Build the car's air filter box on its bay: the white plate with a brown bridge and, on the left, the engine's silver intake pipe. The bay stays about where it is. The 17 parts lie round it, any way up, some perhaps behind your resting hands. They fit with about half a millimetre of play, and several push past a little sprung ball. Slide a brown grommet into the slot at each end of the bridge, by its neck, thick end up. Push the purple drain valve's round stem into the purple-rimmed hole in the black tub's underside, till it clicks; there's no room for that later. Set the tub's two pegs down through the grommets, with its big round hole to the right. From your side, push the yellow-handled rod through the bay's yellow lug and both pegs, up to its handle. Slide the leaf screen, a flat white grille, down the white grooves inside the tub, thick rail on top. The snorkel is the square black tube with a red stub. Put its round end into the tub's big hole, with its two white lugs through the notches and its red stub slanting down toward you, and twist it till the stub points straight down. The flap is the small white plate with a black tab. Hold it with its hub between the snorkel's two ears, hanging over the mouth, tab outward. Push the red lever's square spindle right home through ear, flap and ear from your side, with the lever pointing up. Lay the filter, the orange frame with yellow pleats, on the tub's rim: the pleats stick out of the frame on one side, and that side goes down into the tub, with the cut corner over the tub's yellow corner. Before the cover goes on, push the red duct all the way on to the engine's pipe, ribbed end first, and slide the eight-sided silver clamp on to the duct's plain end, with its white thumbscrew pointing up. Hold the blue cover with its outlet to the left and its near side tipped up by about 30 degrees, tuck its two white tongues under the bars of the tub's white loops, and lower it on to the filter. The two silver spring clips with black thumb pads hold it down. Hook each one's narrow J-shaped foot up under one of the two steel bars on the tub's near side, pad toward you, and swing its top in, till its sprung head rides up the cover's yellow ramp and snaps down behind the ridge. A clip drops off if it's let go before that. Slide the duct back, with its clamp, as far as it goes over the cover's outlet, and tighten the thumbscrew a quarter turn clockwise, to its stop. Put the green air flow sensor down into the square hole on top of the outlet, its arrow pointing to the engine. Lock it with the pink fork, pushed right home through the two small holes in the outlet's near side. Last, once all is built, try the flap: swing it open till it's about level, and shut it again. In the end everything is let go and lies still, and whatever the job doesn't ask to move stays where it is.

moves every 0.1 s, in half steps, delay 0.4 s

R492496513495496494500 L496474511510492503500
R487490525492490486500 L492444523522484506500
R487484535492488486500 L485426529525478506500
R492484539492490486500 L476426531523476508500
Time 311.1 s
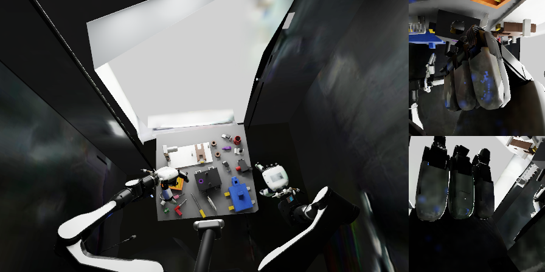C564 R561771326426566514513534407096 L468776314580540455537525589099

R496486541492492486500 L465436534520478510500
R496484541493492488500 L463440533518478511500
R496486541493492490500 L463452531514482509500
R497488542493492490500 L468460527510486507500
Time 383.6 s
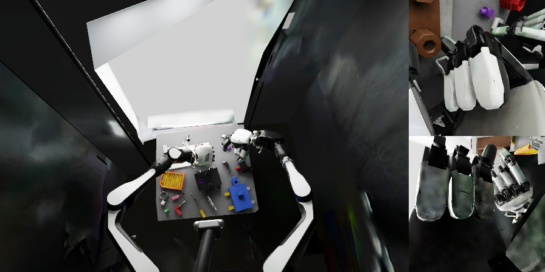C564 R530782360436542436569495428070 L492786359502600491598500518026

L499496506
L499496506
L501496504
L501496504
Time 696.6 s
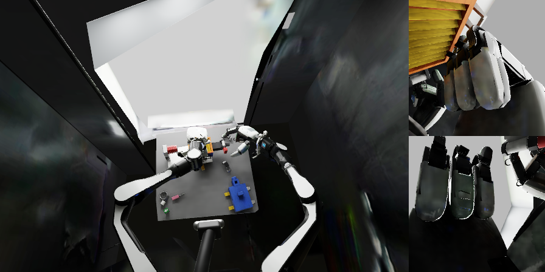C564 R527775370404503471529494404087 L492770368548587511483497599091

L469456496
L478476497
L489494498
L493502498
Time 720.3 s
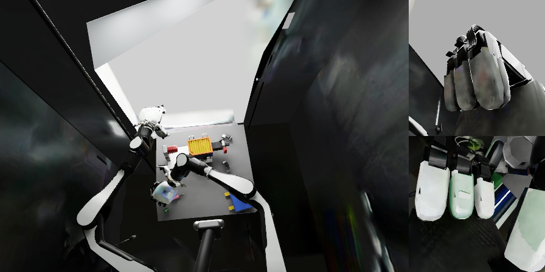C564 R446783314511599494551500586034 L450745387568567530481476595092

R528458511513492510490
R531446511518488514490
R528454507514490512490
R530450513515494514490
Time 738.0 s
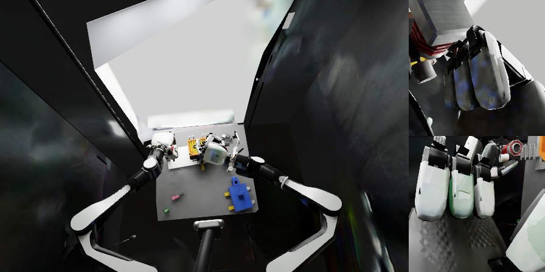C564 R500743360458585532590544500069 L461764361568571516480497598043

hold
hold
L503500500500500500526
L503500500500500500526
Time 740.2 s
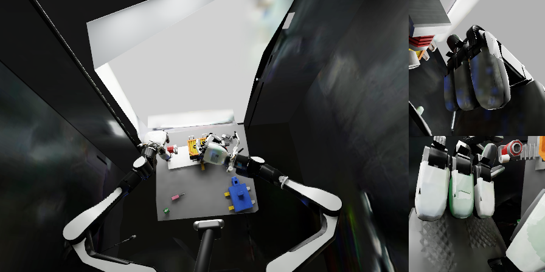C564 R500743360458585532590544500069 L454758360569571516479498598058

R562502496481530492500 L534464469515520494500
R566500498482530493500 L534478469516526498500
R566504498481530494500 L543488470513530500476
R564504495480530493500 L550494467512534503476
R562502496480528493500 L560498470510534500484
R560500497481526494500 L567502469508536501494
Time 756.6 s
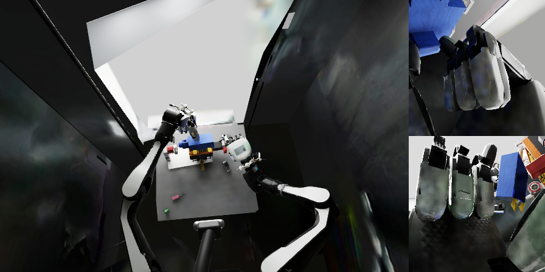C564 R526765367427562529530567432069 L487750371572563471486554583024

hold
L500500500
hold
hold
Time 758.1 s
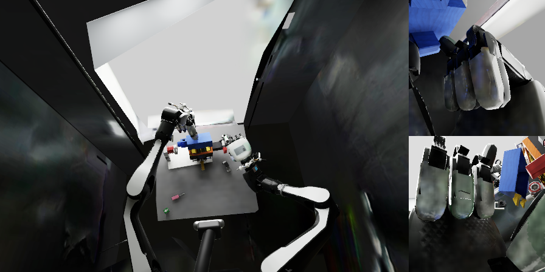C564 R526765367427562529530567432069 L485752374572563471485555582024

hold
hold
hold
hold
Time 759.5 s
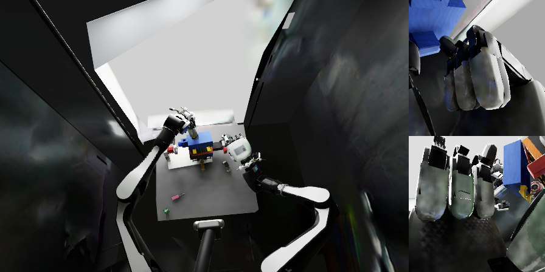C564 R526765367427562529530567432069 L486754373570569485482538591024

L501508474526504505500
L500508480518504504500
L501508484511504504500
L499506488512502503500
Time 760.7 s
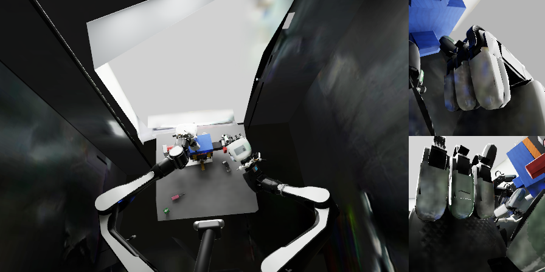C564 R526765367427562529530567432069 L487757367566575512482500598024

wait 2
L500500500500500500526
L500500500500500500526
L500500500500500500517
L499500498500500500511
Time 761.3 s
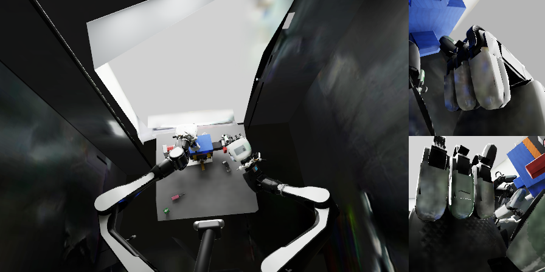C564 R526765367427562529530567432069 L487757366565575512482499598024

L499500498500500500508
L500500500500500500506
L500500500500500500505
L500500500500500500505
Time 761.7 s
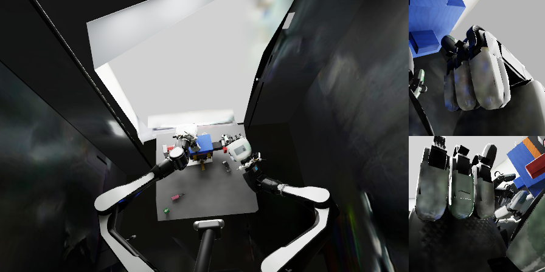C564 R526765367427562529530567432069 L487757367566575512482499598038

hold
L489488498
L479474496
L471464495
L466464495
L478480497
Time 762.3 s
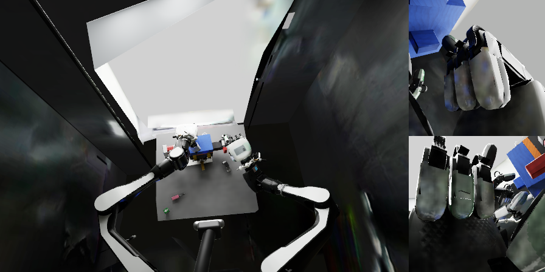C564 R526765367427562529530567432069 L487757366565575512483499599040

L489494498
hold
L500504497
hold
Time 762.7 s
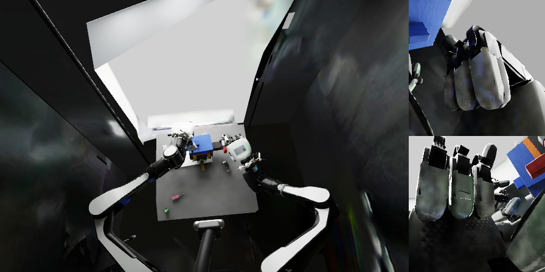C564 R526765367427562529530567432069 L482750366566574513483498598040

hold
hold
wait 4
R512514513490508503500
R522528526478516507500
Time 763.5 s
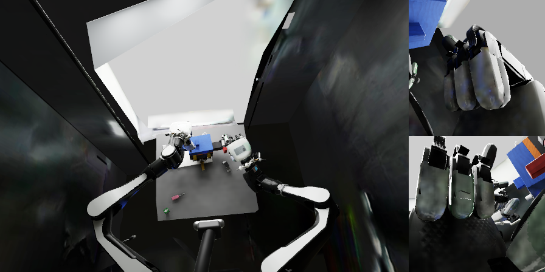C564 R526765367427562529530567432069 L481750366566574513482499598040

R530534533472522509500
R530534533473520511500
R527534529473520511460
R529534528473520511460
R525532526474518512467
R524530525475518514483
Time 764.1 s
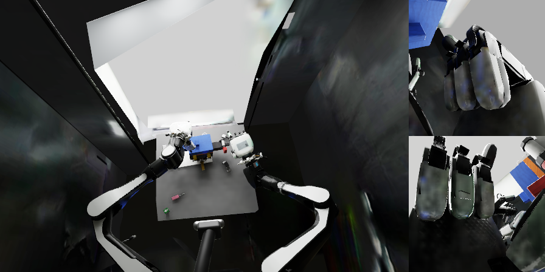C564 R530770372428563528519557420069 L481750366566574513482499598040

R520528523475518517493
R517528522475518517500
R513526520476516518500
R510524520476516521500
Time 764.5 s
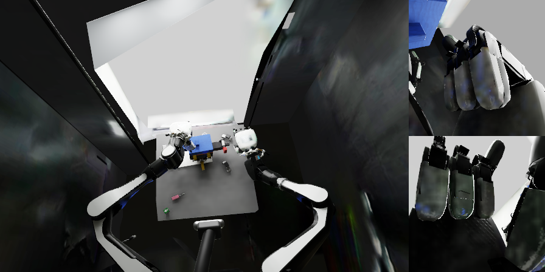C564 R537777378426562527501541409029 L481750366566574513482499598040

R506522518476516521500
R503518518477514522500
R495516514478512524500
R492514513479512526500
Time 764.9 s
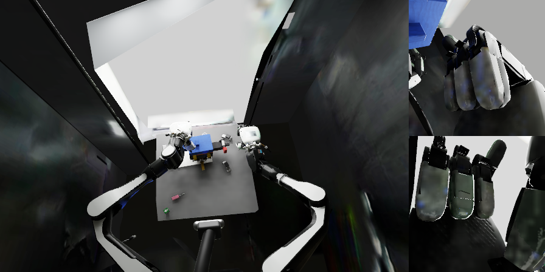C564 R540782382422557526486524404028 L481750366566574513482499598040

R485512514481512527500
R482510513481512527500
R476506511482510529500
R473504508485506526500
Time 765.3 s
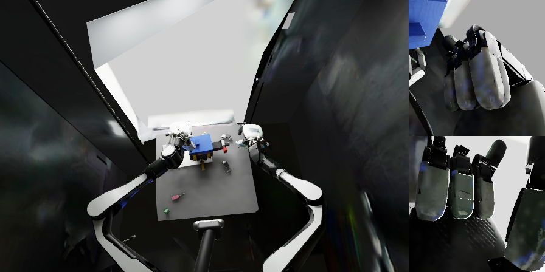C564 R540784384416549525475508403028 L481750366566574513482499598040

R479502506490504517500
R482502503492502513500
R482500503494502512500
R482498503494502512500
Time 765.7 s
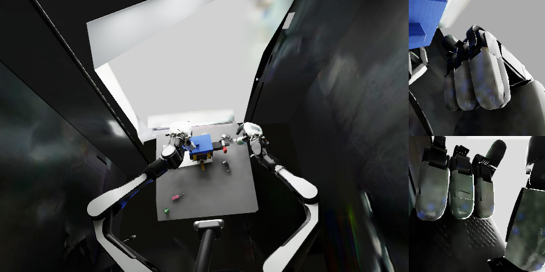C564 R537786387410536527468490406028 L481750366566574513482499598040

R482498503492502513500
R484500502494500512500
R491500502496500505500
R499504498
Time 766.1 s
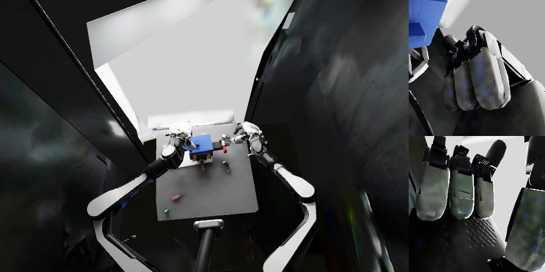C564 R534786388408527527467482407028 L481750366566574513482499598040

hold
hold
hold
hold
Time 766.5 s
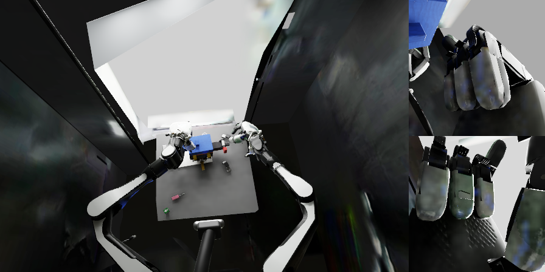C564 R532786388407524527468478408028 L481750366566574513482499598040

R490508497
R483514498
R480518497
R485514496
R490510500
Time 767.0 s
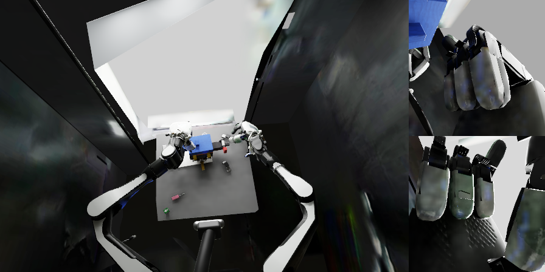C564 R532786388407523527468477408028 L481750366566574513482499598040

R492510503
R491510504
R488512504
R488510501499500498500
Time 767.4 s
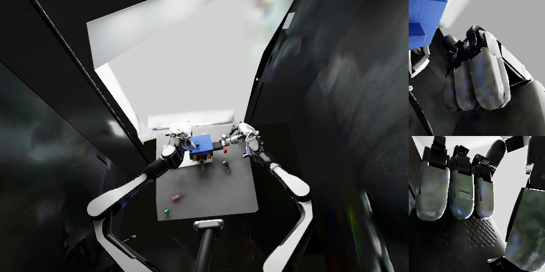C564 R528788387406523526468477408028 L481750366566574513482499598040

R493506500
R497498502
R500498503500502500474
R501498502500502500474
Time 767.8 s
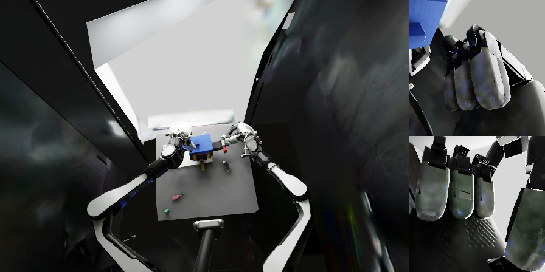C564 R527789388407524527468477408028 L481750366566574513482499598040

R501498502500500500486
R500500500500500500488
R500500500500500500488
R500500500500500500488
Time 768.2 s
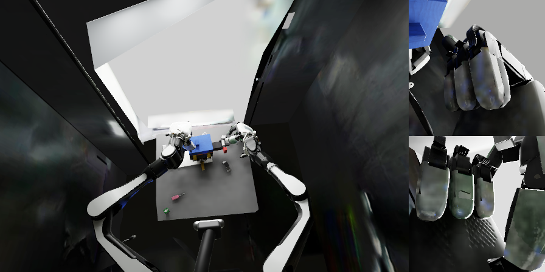C564 R527790388407525527467477408016 L481750366566574513482499598040

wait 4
R500476500501500502490 L490476490
R502454499504500502490 L478452481501498494500
R498430501508498504490 L477450462501492482500
R502422503512496503490 L474464449502488473500
R498420501517492500490 L479500436499490476500
R495422496521488494490 L483524435500492480500
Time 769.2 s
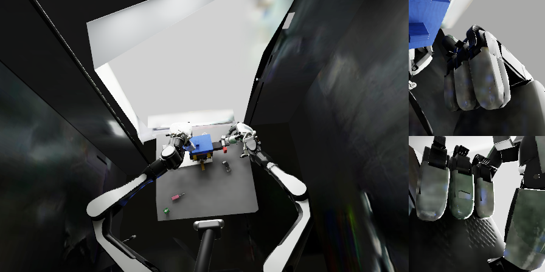C564 R526788388407525526468477408016 L481749364566574511483500599040

R492440496515492496490 L489530448499496488500
R487442492515490494490 L491534452498498491500
R480436487522486489490 L493536455499494486500
R483446490518490494490 L495532464498498491500
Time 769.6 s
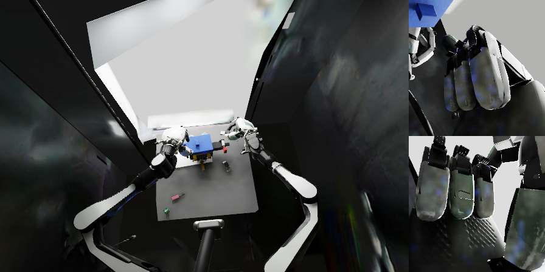C564 R524774388405522523473486405016 L479743355577561517477502597040

R482450486518490491490 L492536463499498496500
R480444483523486488490 L497538462500496490500
R473434478528484487490 L494554452500498493500
R471438475528484484490 L491562449
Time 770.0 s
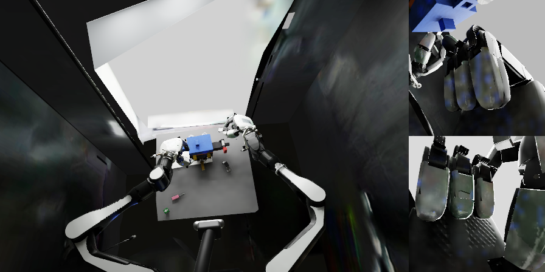C564 R520761386405525518482501402016 L479750345583553519474506596040

R471446472528484484490 L490542467500500503500
R471450472528484484490 L496518485
R473456468527486482490 L497502500
R473458468527486482490
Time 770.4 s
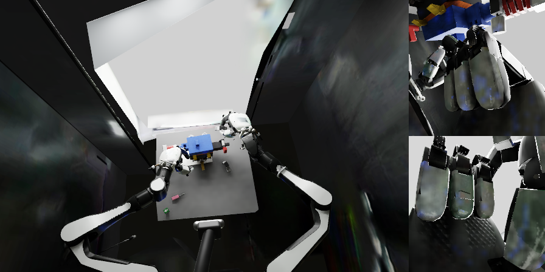C564 R515751382406533513493519402016 L479758338586546522471507596040

R472464466528486484490
R475468467527486482490
R478478464526486481490
R478482464526488481490
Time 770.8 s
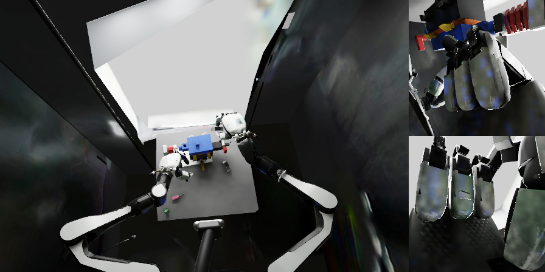C564 R510743376410542510506537407016 L478761336585547522471507596040

R479488463526488478490
R478490461524488479490
R478496461524486479490
R481498462524488479490
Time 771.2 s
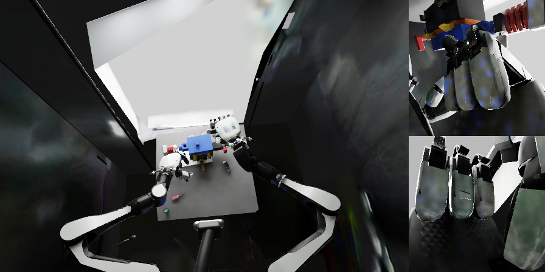C564 R505738370414550510519550415016 L478761336585547522471507596040

R484504462525488476490
R484508462523488478490
R487514462523488478490
R488518461522488476490
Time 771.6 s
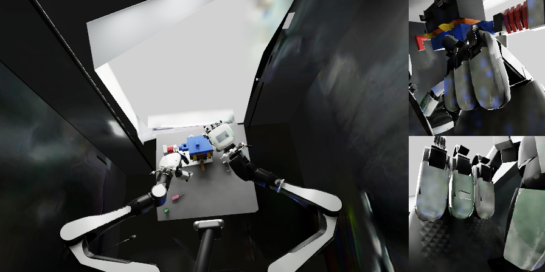C564 R501736363422561513534560428016 L478761336585547522471507596040

R488524461522488476490
R485526461520488477490
R487532462522488476490
R489534463521488474490
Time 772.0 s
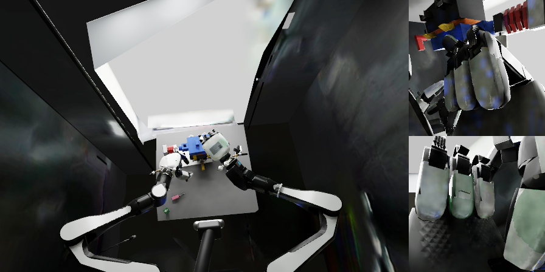C564 R499738356432570519550564442016 L478761336585547522471507596040

R493540465521488474490
R495542466519488476490
R497546470519488476490
R498546471519488476490
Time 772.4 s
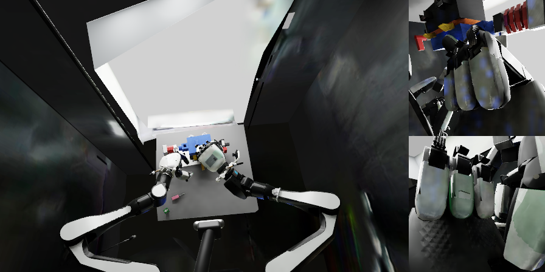C564 R497745349445579527567561458016 L478761336585547522471507596040

R502550476521490474490
R504552479521490474490
R504554482521488474490
R506554485521490474490
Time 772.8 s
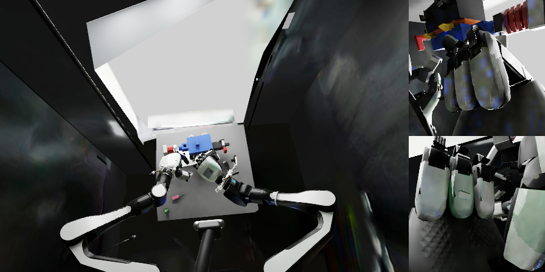C564 R497752344456583534579554470016 L478761336585547522471507596040

R508554487522490476490
R508554487520490477490
R508554491522490476490
R508552494523490478490
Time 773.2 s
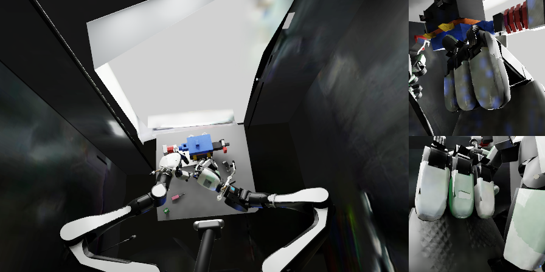C564 R499763340471584546590540485016 L478761336585547522471507596040

R510550497524490479490
R510546500523490480490
R506532501516494488490
R504526505513496490490
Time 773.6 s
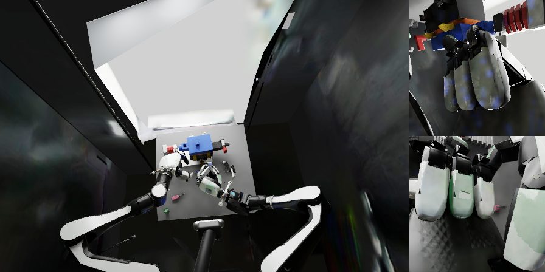C564 R501773339481579558597526497016 L478761336585547522471507596040

R504522505516496491490
R505522506516496491490
R502520503511496492490
R499512506511496494490
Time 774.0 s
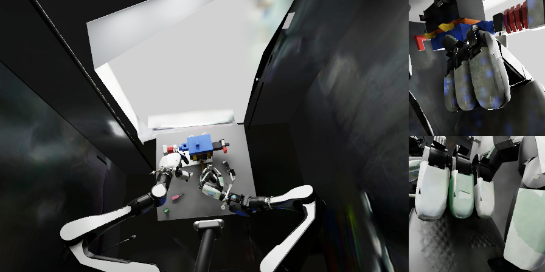C564 R502779339486574566599516504016 L478761336585547522471507596040

R498506511509498496490
R498506514509498496490
R496506515512498496490
R497502510509500498490
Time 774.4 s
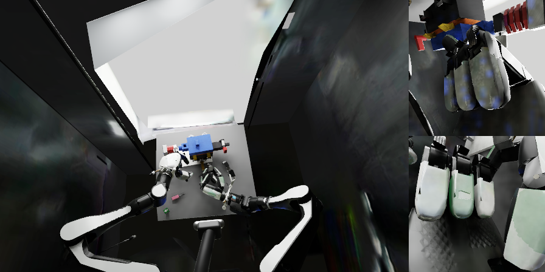C564 R503783340488567573599509508016 L478761336585547522471507596040

R497500502
hold
hold
hold
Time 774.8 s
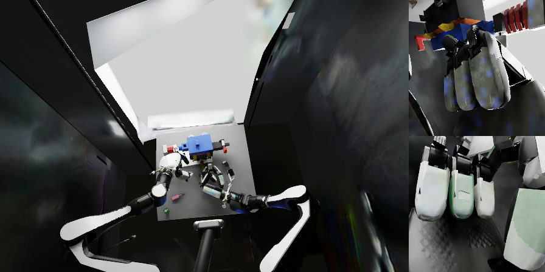C564 R503783343489562578599505509016 L478761336585547522471507596040

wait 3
R501496504494502499490
R500490510490504497490
R501486514492502496490
R503484518495502496490
R506492511
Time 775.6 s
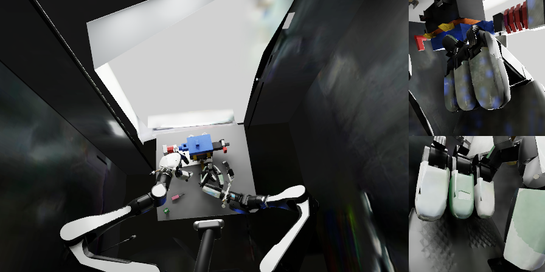C564 R502784343489563577599506509016 L478761336585547522471507596040

R504498505
hold
hold
hold
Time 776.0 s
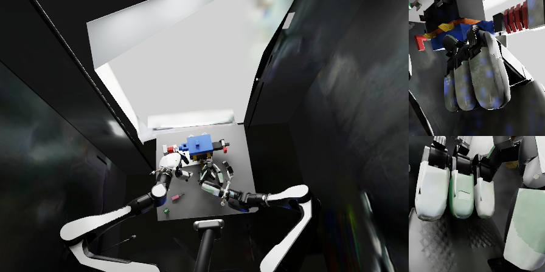C564 R502782345492567574600504507016 L478761336585547522471507596041

hold
R501498502
R501496504502498499490
R502494506
R502494506
R502498503
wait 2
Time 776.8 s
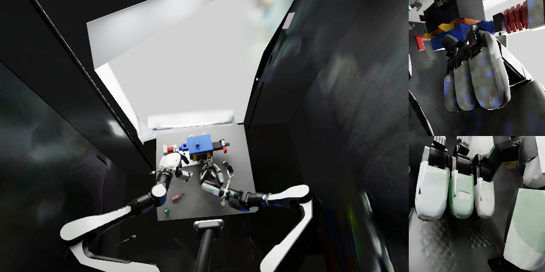C564 R502782345491567574600504508016 L478761336585547522471507596041

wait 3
R501496504
R500492510
R500490513
R501488514
R501490512
R500490510
